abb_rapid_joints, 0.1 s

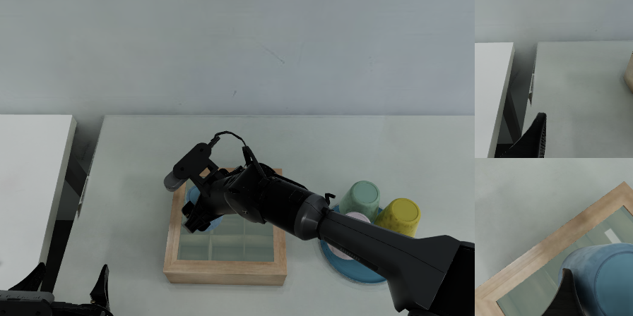R joints 52 106 -81 0 37 1, 305 74 152, 34 42 -84, 77 -64 -1, 61. L joints 0 0 1 -8 22 7, 174 286 156, 94 -2 -33, -4 -100 -5, 100. Camera 3 5 763, 55 0 -84, -1 -100 -1
T_ROB_R: MoveAbsJ [52.4,106.1,-81.2,-0.4,36.6,0.5], vmax, fine, tool0;
T_ROB_R: g_MoveTo 60.7;
T_ROB_L: MoveAbsJ [0.0,0.0,0.9,-8.4,22.4,6.7], vmax, fine, tool0;
T_ROB_L: g_MoveTo 99.8;

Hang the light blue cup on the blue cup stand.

T_ROB_R: MoveAbsJ [52.1,106.0,-81.0,-0.3,35.8,0.1], vmax, fine, tool0;
T_ROB_R: g_MoveTo 47.7;
